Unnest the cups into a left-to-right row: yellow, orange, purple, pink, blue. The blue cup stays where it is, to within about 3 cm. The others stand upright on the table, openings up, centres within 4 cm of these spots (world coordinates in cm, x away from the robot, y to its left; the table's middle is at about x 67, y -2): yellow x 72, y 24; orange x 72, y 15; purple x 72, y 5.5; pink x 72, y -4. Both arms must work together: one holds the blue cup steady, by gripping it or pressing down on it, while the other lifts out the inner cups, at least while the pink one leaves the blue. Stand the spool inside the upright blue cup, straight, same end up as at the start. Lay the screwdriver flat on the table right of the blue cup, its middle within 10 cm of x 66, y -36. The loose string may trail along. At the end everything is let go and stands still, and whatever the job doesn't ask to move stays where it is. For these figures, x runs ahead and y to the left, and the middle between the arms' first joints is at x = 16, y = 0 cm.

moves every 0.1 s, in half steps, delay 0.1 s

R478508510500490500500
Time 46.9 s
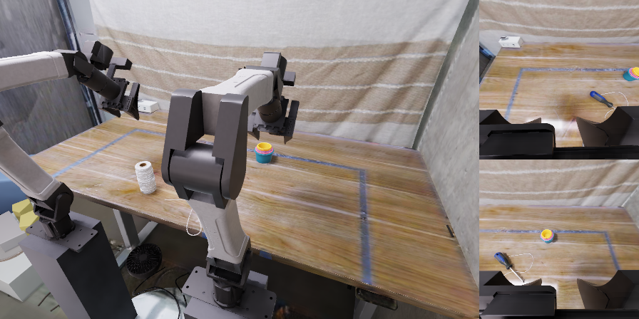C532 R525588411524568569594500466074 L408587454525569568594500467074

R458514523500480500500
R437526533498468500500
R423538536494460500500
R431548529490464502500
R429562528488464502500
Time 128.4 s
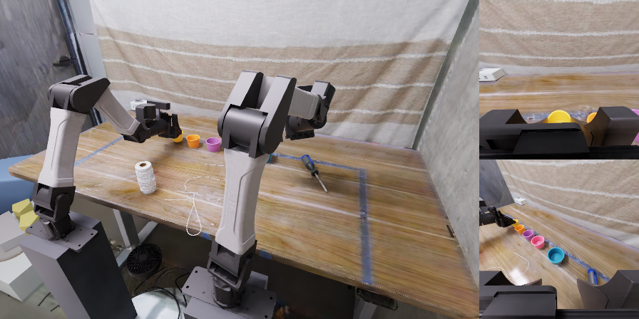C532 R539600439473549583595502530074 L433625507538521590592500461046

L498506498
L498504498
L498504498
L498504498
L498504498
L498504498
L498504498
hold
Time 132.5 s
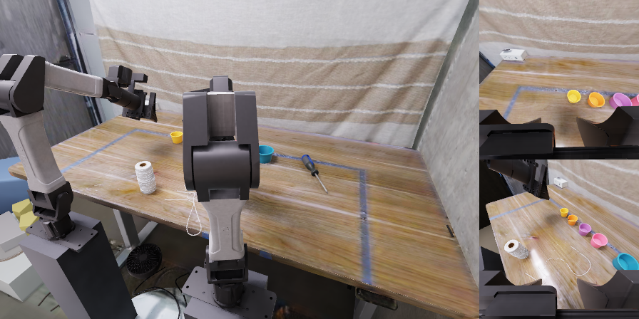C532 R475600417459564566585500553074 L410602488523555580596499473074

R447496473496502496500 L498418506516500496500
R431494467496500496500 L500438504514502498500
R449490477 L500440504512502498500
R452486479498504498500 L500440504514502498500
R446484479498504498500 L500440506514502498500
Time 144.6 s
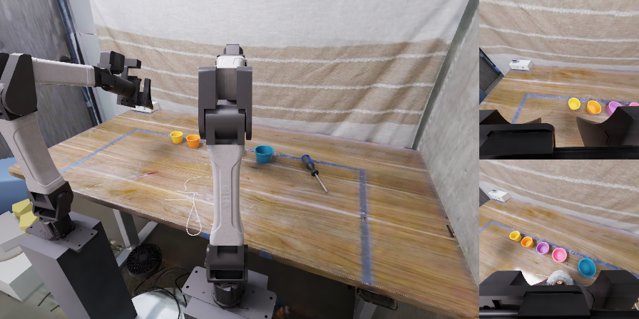C532 R498589456499569573600501501046 L409590488523549584597499474074

R570496523498516500490
R585494532500520498490
R568496519500516498490
R568498517498524500490
R570498519498532500490
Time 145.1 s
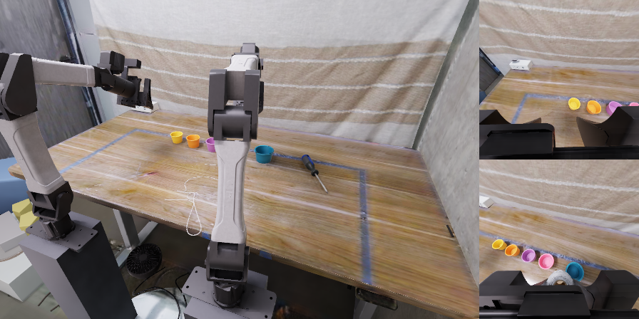C532 R510590462506569572600500491046 L409590488523549584597499474074

R577506526500528500490
R582520520496520500490
R568538511494512500490
R548544505496506500490
R530540501
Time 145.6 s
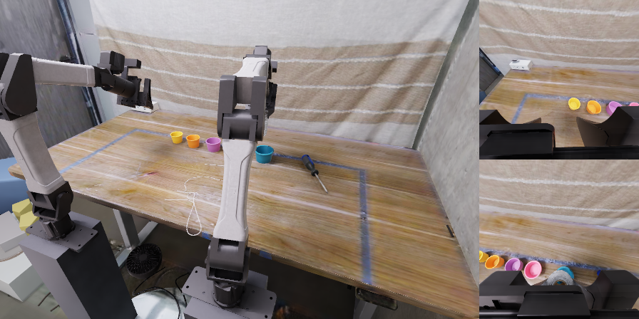C532 R522593467515570570598500479046 L409590488523549584597499474074

R516534494
R514542486490500502490
R514542486492500502490
R514544486492502502490
R512548484490500502490
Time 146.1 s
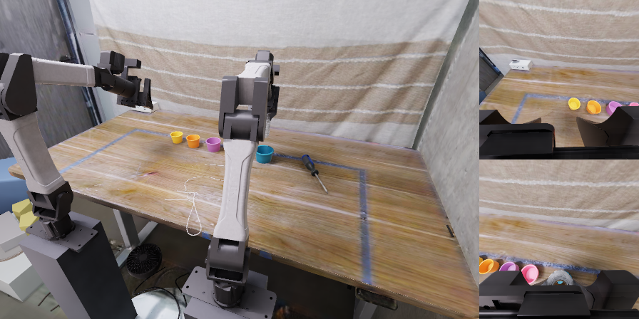C532 R524596469516569571598500478046 L409590488523549584597499474074

R510540484492500502490
R510538486492500500490
R510540484492500502490
R510534486492500500490
R510528484492500500490
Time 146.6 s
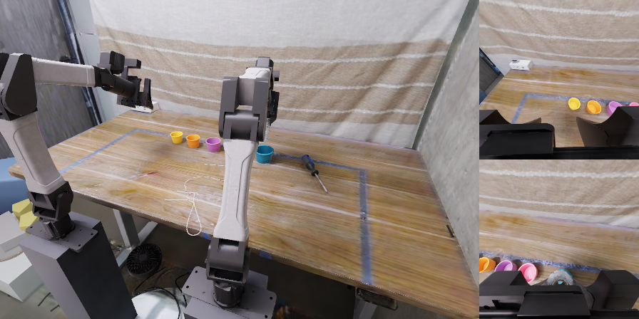C532 R524601469515570570598500478046 L409590488523549584597499474074

R510524484492500500490
R510524484494500500490
R510524484494500502490
R510524484492500502490
R510518484494500500490
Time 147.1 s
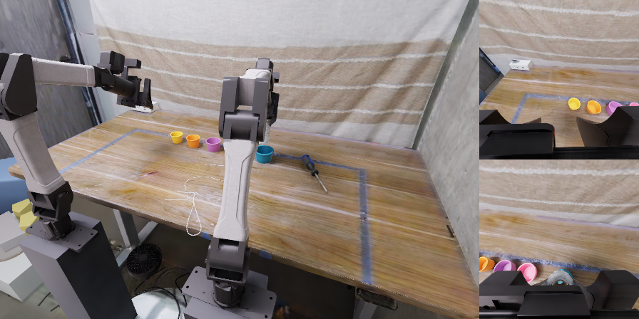C532 R524602469515570570598500478046 L409590488523549584597499474074

R510516486494500500490
R510518484494500500490
R510518484494500500490
R510518484494500502490
R510518486494500502490
R510518484494500500490
R510518486494500500490
R510518484494500502490
R510518484494500502490
R510518484494500502490
R510518484494500500490
R510518484494500500490
R508512488
R508508490
R508506490
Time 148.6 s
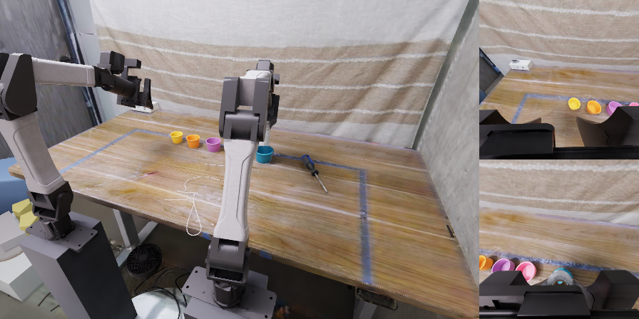C532 R524603468515571569598500478046 L409590488523549584597499474074

R508508490
R508506490
R508506490
R508506490
R508506490
R508506490
R506506490
R502506492
R502506492
R502506492
R502514494
R502524494
R502536496
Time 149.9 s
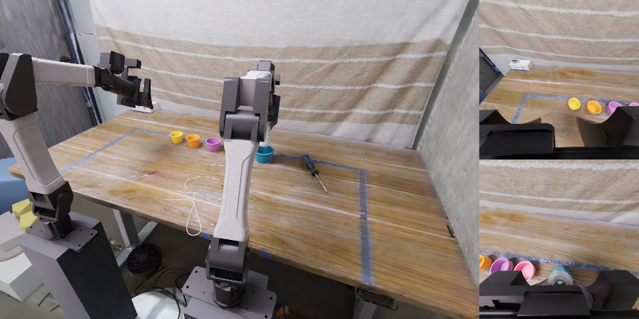C532 R525604468516571568598499478046 L409590488523549584597499474074

R502540498
R502544496
R502542496
R502538494
R502524494
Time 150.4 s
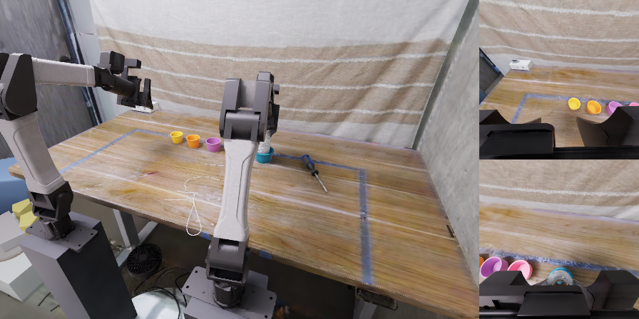C532 R525612468516571568598499478046 L409590488523549584597499474074

R502520494
R502516498
R502520496
R502520496
R502524496
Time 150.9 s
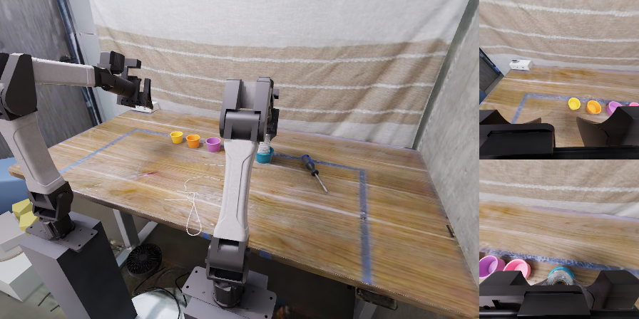C532 R525616468516571568598499478045 L409590488523549584597499474074

R502524496
R502518496
R502516494
R502512496
R502510496
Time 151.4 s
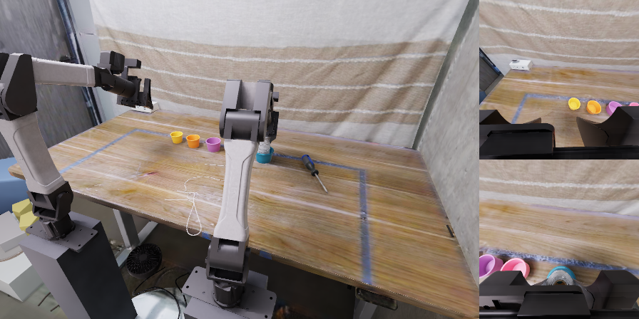C532 R525618467516571568598499478045 L409590488523549584597499474074

R502510496
R502510496
R502508496
R502508498
R502508498
R502508498
R502508498
R502508498
R502508498
R502508498
R502508498
R502508498
R500506498
R500506498
R500504498
hold
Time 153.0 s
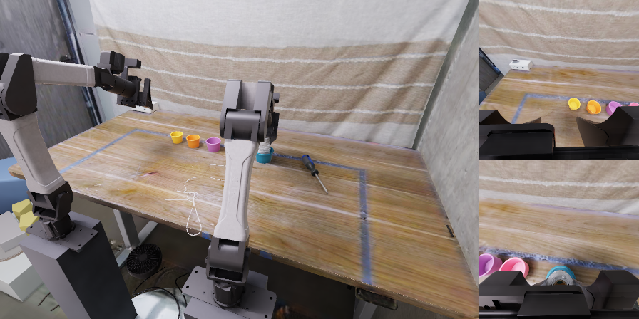C532 R525619467515572568598499479045 L409590488523549584597499474074

hold
hold
R500502500500500502530
R500500500500500500530
R500502500500500500521
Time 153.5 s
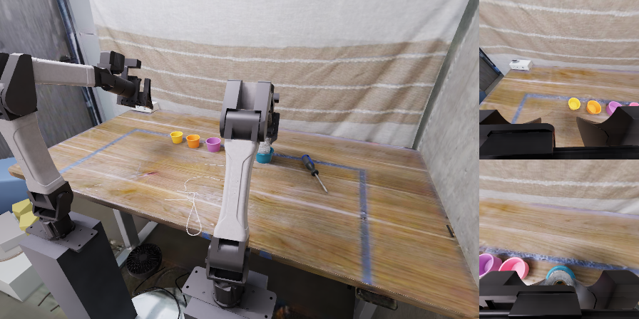C532 R525619467515572568598500479063 L409590488523549584597499474074

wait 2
R498504498
R496486490
R496468482502502500500
R491440472506502500500
R491410464512500498500
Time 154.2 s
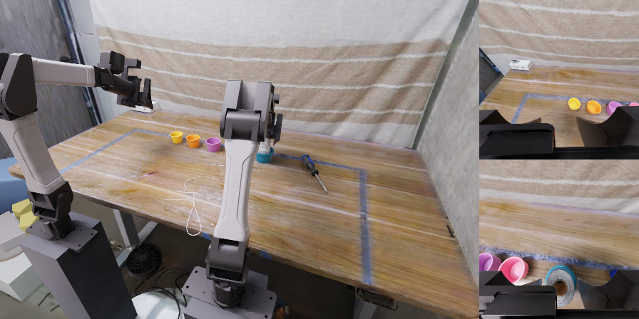C532 R525620466515573567598500479074 L409590488523549584597499474074

R487378446518500496500
R483366430520502496500
R482388428514502498500
R485420440510500498500
R489450452
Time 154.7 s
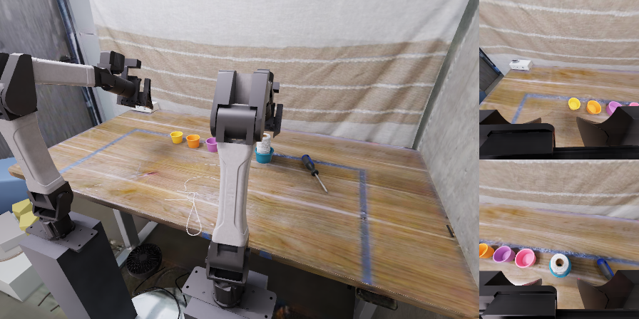C532 R523605455516568571598500479074 L409590488523549584597499474074

R489468458
R491466464
R491460470
R493456474506502500500
R493456474506502500500
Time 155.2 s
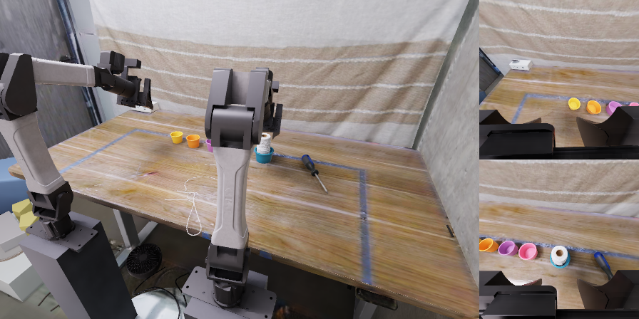C532 R521603449516569571598500479074 L409590488523549584597499474074

R493460474
R493462474
R494464478
R496466484
R496468488
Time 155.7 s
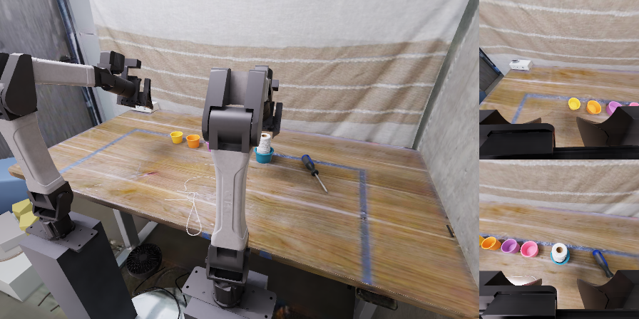C532 R521601446516569571598500479074 L409590488523549584597499474074

R496468488
R496470488
R496468488
R496468490
R498468490506500500500
R498468490506500500500
R496468490506500500500
R498468490506502498500
R498468490506502498500
R498468490506502500500
R498468490506502500500
R498466490506502498500
R498466490506502498500
R498466490506502498500
R498468490506502498500
R498466490506502500500
R498470492
R498480494
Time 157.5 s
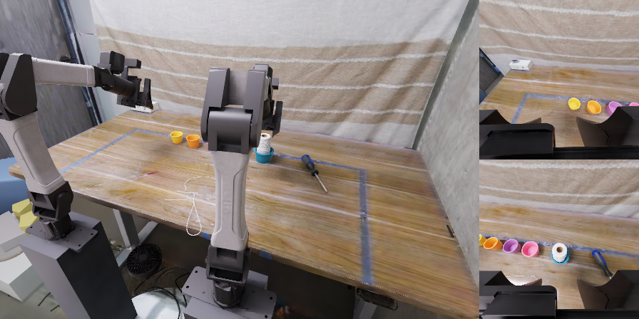C532 R520600445516568571598500479074 L409590488523549584597499474074

R498482496
R498482496
R498482496
R498482496
R498482496
R498482496
R498484498
R498490500
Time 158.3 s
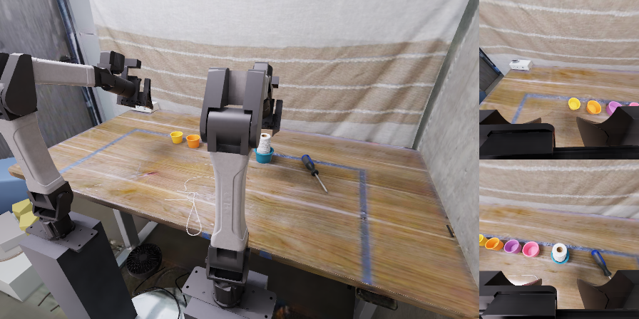C532 R520598444516568572598500479074 L409590488523549584597499474074

R498496500
hold
hold
R498496500
hold
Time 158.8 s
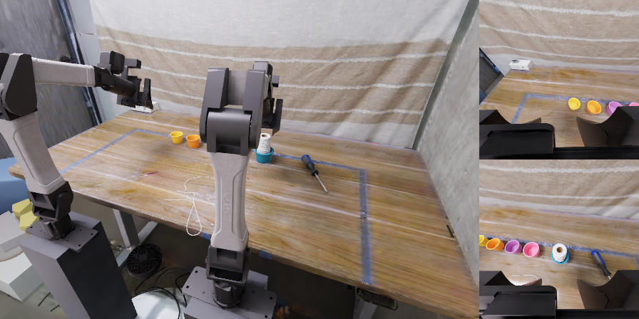C532 R520598444516567572598500478074 L409590488523549584597499474074

R498496500
R498496500
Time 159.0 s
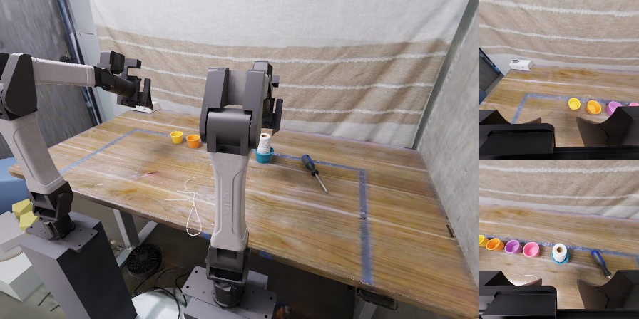C532 R520598444516567572598500478074 L409590488523549584597499474074

done
